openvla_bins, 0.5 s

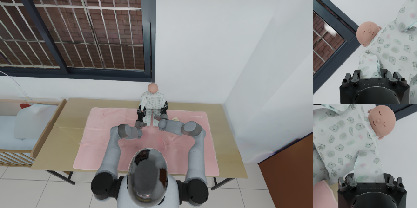R 80 -1 1466, 7 -63 77, 43 -68 -60, 71. L -135 12 1474, 13 -86 49, 68 44 59, 49. Camera 1312, 2 -64 -77

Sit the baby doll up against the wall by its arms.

127 126 131 123 128 130 75 128 125 131 122 130 128 17
